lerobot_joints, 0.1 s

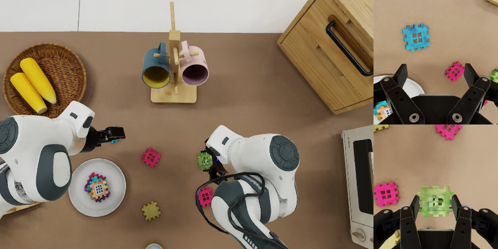R joints 5 10 22 -124 25 140 -85, 494 -61 94, -3 36 -93, 100 10 1, 54. L joints -4 8 -10 -123 -26 137 -7, 565 229 105, 6 -32 -95, 22 -92 33, 87. Camera 487 4 911, 15 -1 -99, -2 -100 1
{"right_j1.pos": 4.9, "right_j2.pos": 10.3, "right_j3.pos": 22.3, "right_j4.pos": -124.1, "right_j5.pos": 24.6, "right_j6.pos": 140.0, "right_j7.pos": -84.9, "right_grip.pos": 62, "left_j1.pos": -3.8, "left_j2.pos": 8.3, "left_j3.pos": -9.5, "left_j4.pos": -123.4, "left_j5.pos": -25.6, "left_j6.pos": 136.5, "left_j7.pos": -6.8, "left_grip.pos": 99}

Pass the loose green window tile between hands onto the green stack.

{"right_j1.pos": 10.6, "right_j2.pos": 14.7, "right_j3.pos": 18.6, "right_j4.pos": -121.6, "right_j5.pos": 7.2, "right_j6.pos": 140.3, "right_j7.pos": -68.8, "right_grip.pos": 48, "left_j1.pos": -8.6, "left_j2.pos": 16.3, "left_j3.pos": -6.6, "left_j4.pos": -117.7, "left_j5.pos": -9.9, "left_j6.pos": 137.3, "left_j7.pos": -22.6, "left_grip.pos": 100}
